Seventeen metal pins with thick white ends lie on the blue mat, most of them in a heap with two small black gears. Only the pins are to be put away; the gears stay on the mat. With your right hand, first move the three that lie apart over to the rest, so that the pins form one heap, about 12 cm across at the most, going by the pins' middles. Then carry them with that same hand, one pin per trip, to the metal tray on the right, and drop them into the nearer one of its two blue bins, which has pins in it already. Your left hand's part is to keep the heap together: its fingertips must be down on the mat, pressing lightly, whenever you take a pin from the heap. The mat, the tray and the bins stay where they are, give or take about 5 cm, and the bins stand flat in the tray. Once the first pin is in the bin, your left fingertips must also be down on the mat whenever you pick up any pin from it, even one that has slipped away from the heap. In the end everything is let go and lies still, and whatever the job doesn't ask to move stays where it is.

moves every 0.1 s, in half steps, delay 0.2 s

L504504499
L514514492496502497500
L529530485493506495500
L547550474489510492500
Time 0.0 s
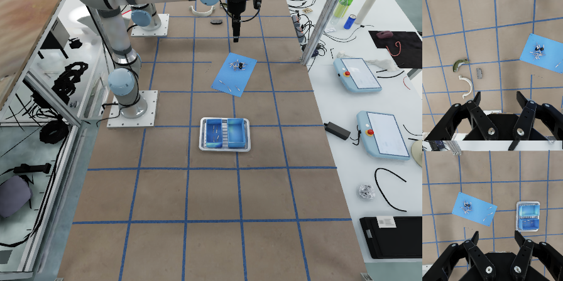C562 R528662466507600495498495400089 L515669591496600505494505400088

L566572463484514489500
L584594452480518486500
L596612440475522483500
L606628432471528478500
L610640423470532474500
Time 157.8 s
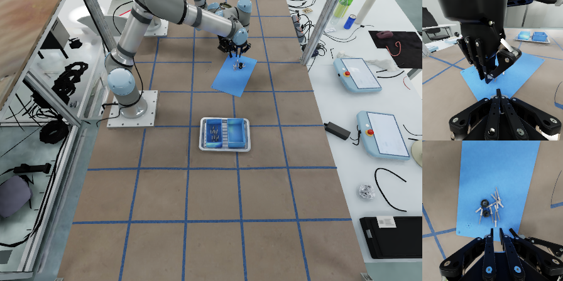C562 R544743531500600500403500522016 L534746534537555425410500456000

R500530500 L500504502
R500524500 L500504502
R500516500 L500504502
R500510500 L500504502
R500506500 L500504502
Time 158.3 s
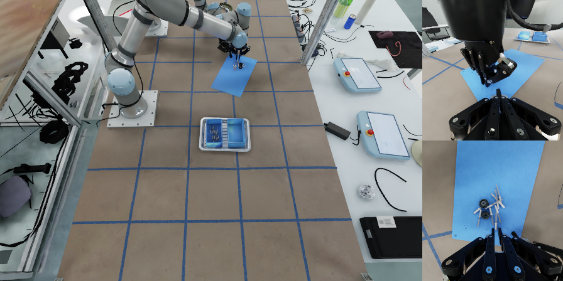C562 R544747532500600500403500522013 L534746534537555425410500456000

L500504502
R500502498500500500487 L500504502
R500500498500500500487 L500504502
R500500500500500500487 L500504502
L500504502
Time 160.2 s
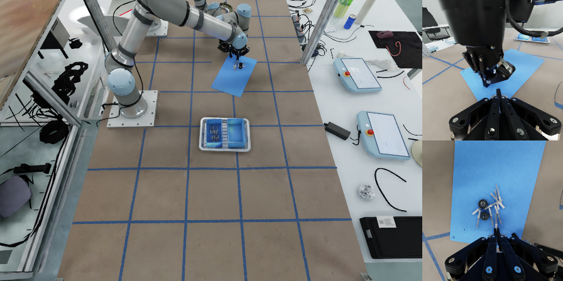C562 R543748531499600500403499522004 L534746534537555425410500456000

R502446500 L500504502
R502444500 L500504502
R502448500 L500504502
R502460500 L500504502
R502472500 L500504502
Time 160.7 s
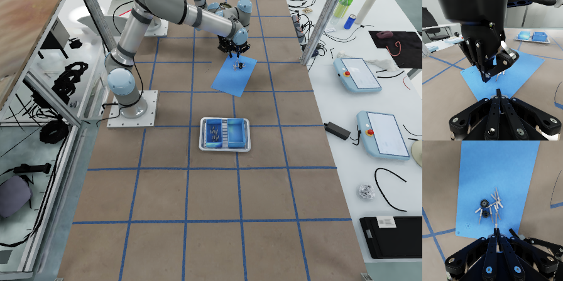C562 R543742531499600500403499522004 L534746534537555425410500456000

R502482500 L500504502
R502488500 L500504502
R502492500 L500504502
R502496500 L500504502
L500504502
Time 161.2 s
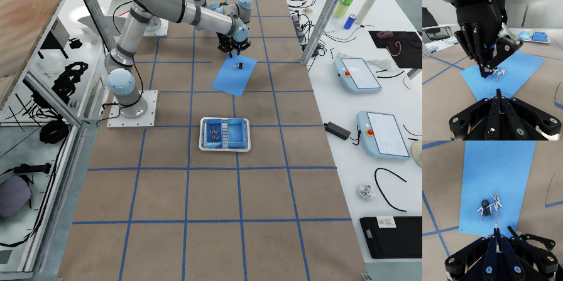C562 R544738531500600500403500522004 L534746534537555425410500456000

L500504502
L500504502
L500504502
L500504502
L500504502
L500504502
R503500482 L500504502
R516496438 L500504502
R532492368 L500504502
R544482282 L500504502
R545476201500502502497 L500504502
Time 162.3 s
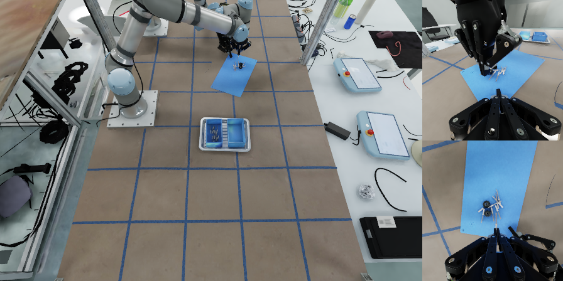C562 R545737528500600500403500522004 L534746534537555425410500456000

R534478246 L500504502
R517476196 L500504502
R505482273 L500504502
R483482216 L500504502
R479486283 L500504502
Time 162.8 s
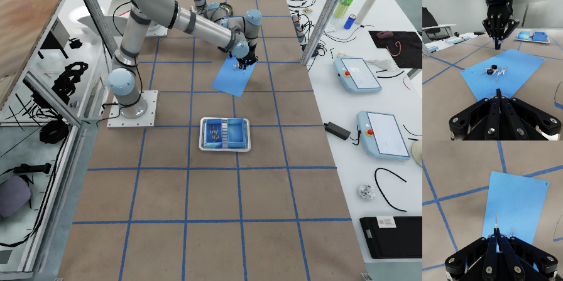C562 R551734488499600500403499523004 L534746534537555425410500456000

R451484223 L500504502
R455488288 L500504502
R423488236500502500497 L500504502
R435490299 L500504502
R398492258 L500504502
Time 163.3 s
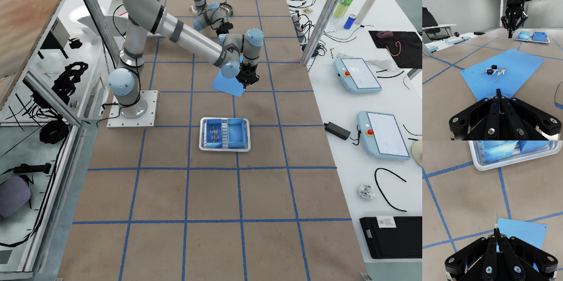C562 R546732451499600500403499523004 L534746534537555425410500456000

R418494318 L500504502
R383496287500502498497 L500504502
R354498276 L500504502
R376498321 L500504502
R360500324 L500504502
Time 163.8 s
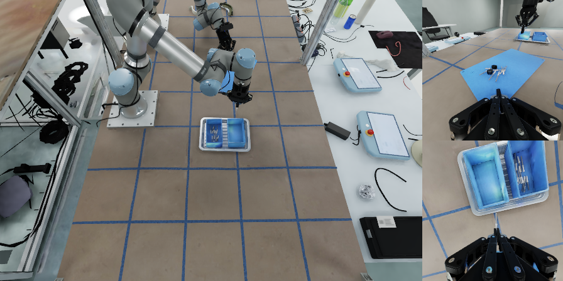C562 R532732418499600500403499524004 L534746534537555425410500456000

R358504346 L500504502
R362504367500502500497 L500504502
R387504398 L500504502
R421504433 L500504502
R452502463 L500504502
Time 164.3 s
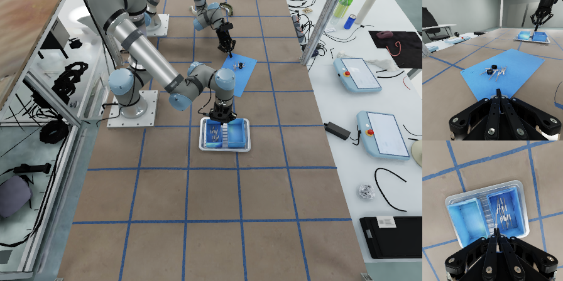C562 R512732394500600500403500525004 L534746534537555425410500456000

R475500481 L500504502
R487500492 L500504502
R494500497 L500504502
L500504502
L500504502
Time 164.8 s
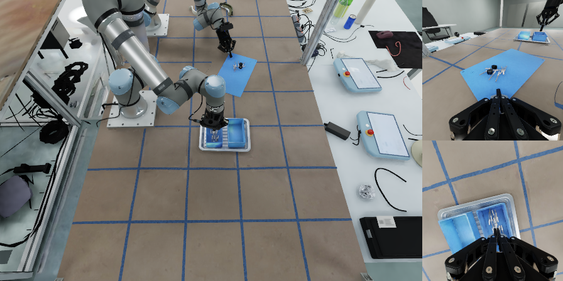C562 R506732389500600500403500525004 L534746534537555425410500456000

L500504502
L500504502
L500504502
L500504502
L500504502
L500504502
L500504502
R500512500 L500504502
R500522500 L500504502
R500530500 L500504502
R500536500 L500504502
R500538500 L500504502
R500534500 L500504502
R500528500500500500515 L500504502
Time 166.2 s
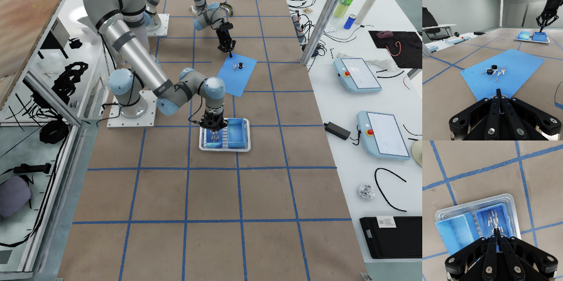C562 R506735389500600500403500525004 L534746534537555425410500456000

R500522500500500500515 L500504502
R500504500500500500515 L500504502
R500486500500500500515 L500504502
R500472500 L500504502
R500460500 L500504502
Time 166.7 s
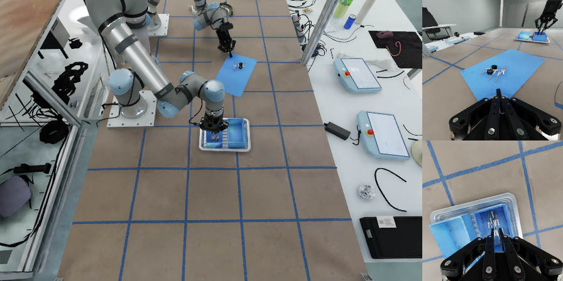C562 R506738389500600500403500525018 L534746534537555425410500456000

R500456500 L500504502
R500464500 L500504502
R500476500 L500504502
R502486498 L500504502
R502492498 L500504502
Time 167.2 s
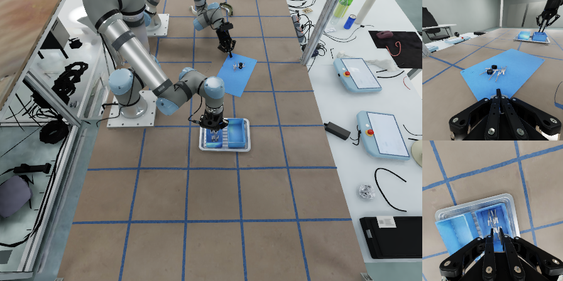C562 R505733389500600500403500525018 L534746534537555425410500456000

R502496498 L500504502
L500504502
L500504502
L500504502
L500504502
L500504502
L500504502
L500504502
L500504502
R505500505 L500504502
R523498517 L500504502
R552498538500504500500 L500504502
R587498567 L500504502
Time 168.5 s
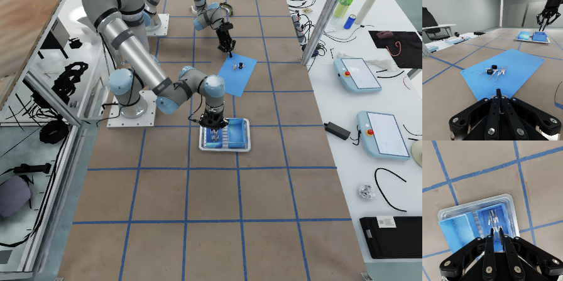C562 R506732389500600500403500525018 L534746534537555425410500456000

R620500601500508502500 L500504502
R649500639500510502500 L500504502
R670504682500512502500 L500504502
R637504653500510502500 L500504502
R641508686500510500500 L500504502
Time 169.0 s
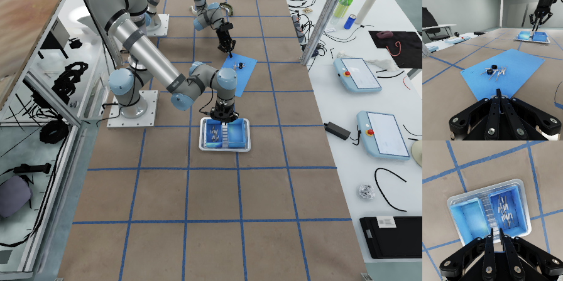C562 R522731402500600500404500529018 L534746534537555425410500456000

R642514723500510500500 L500504502
R610512685500508500500 L500504502
R614518730500510500500 L500504502
R607522770500510500500 L500504502
R583520723500508502500 L500504502
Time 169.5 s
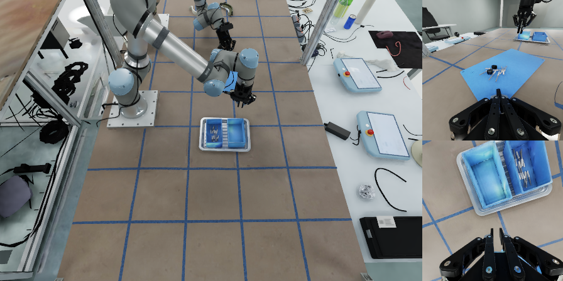C562 R543732431500600500406500534018 L534746534537555425410500456000

R574524764500510502500 L500504502
R547520696500508502500 L500504502
R540526737500508500500 L500504502
R528530769500510500500 L500504502
R518526721500508500500 L500504502
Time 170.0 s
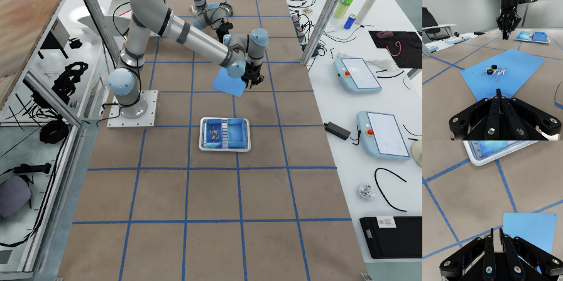C562 R555735463499600500407500538018 L534746534537555425410500456000

R504530743500508500500 L500504502
R490532742500508500500 L500504502
R480532742500508500500 L500504502
R474530719500506500500 L500504502
R473524670 L500504502
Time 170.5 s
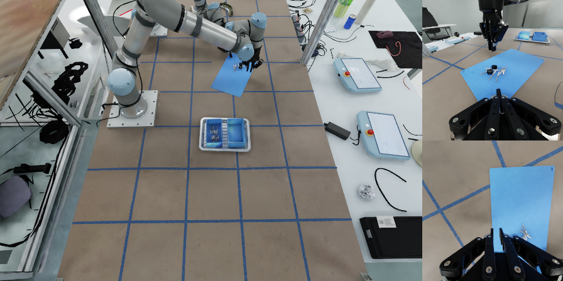C562 R557739502500600500409500542018 L534746534537555425410500456000

R479518614 L500504502
R486512567 L500504502
R492508535 L500504502
R495506517 L500504502
R497506508 L500504502
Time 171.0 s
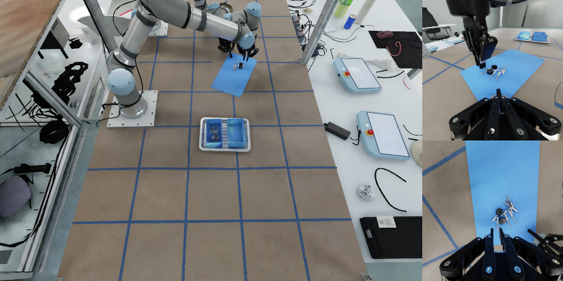C562 R554741523500600500410500544018 L534746534537555425410500456000

R497506504 L500504502
R498504500 L500504502
L500504502
L500504502
L500504502
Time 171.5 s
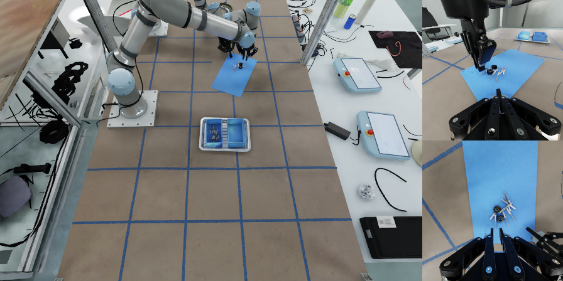C562 R554742524500600500410500544018 L534746534537555425410500456000

L500504502
L498504502
L500504502
L500504502
L500504502
L500504502
L500504502
L500504502
R502504502500502500495 L500504502
R500508502500502500495 L500504502
R500514502500502500495 L500504502
R500516502 L498504502
R500518500 L500504502
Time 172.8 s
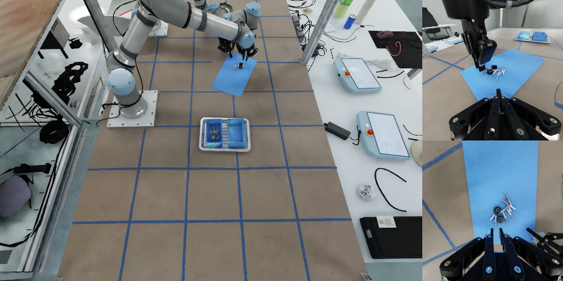C562 R554742524500600500410500544016 L534746534537555425410500456000

R498520500 L500504502
R498520500 L500504502
R498520500 L500504502
R498520500 L500504502
R498518500 L500504502
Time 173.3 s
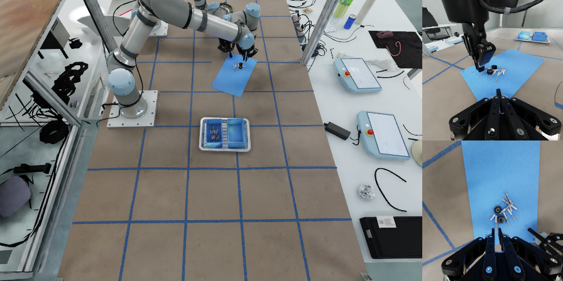C562 R554744524500600500410500545013 L534746534537555425410500456000

R498518500 L500504502
R498516500 L500504502
R498516500 L500504502
R498516500 L500504502
R498516500 L500504502
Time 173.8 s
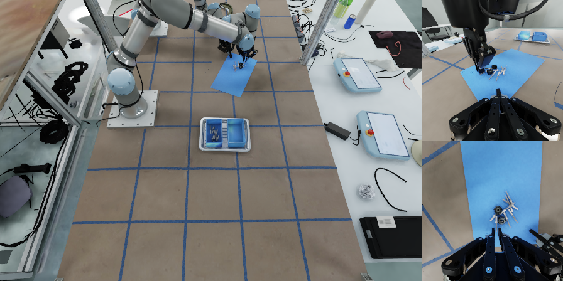C562 R554745524500600500410500545013 L534746534537555425410500456000

R498516500 L500504502
R498516500 L498504502
R498516500 L500504502
R498516500 L500504502
R498516500 L500504502
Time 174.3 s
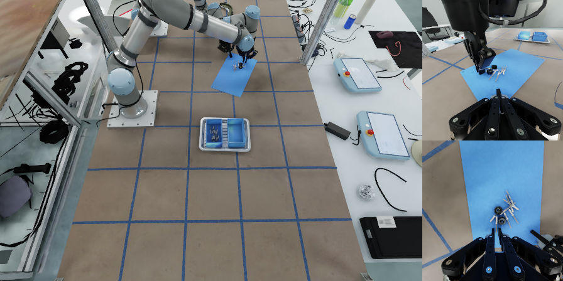C562 R554746524500600500410500545013 L534746534537555425410500456000

R498514500 L500504502
R498512500 L500504502
R498510500 L498504502
R498510500 L500504502
R498508500 L500504502
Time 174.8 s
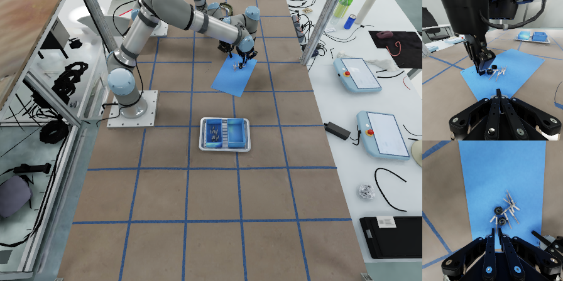C562 R554747524500600500410500545013 L534746534537555425410500456000

R498506500 L500504502
L500504502
L500504502
L500504502
L500504502
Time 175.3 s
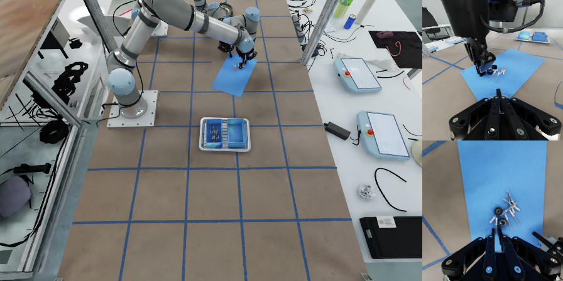C562 R554748524500600500411500545013 L534746534537555425410500456000

L498504502
L498504502
L500504502
L500504502
R500500500500498500488 L500504502
R500500500500498500488 L500504502
R500500500500498500488 L500504502
L500504502
R498494500 L500504502
R498494500 L498504502
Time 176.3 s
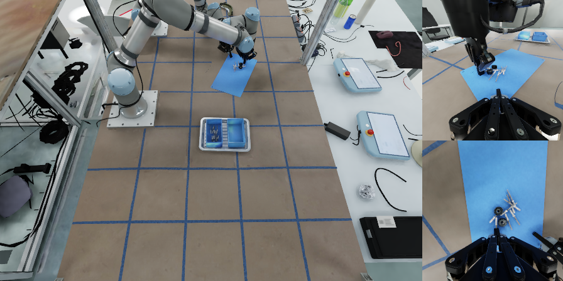C562 R554748524500600500410500544003 L534746534537555425410500456000

R496494499 L498504502
R498494500 L500504502
R498494500 L500504502
R498494500 L500504502
R498494500 L500504502
R498494500 L500504502
R498492502 L500504502
R498484502 L500504502
R500476502 L498504502
R502464502 L500504502
R502454502 L500504502
R504448503 L500504502
R504444503 L500504502
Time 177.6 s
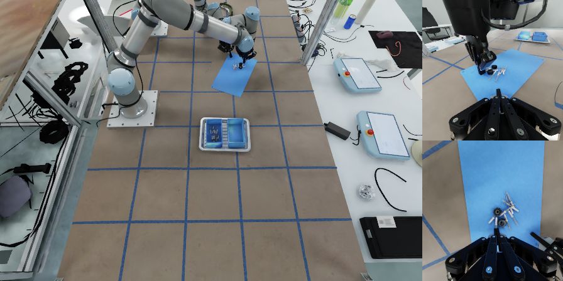C562 R553747523499600500410499544002 L534746534537555425410500456000

R504444503 L500504502
R504446503 L500504502
R504456503 L500504502
R502468502 L498504502
R502478502 L498504502
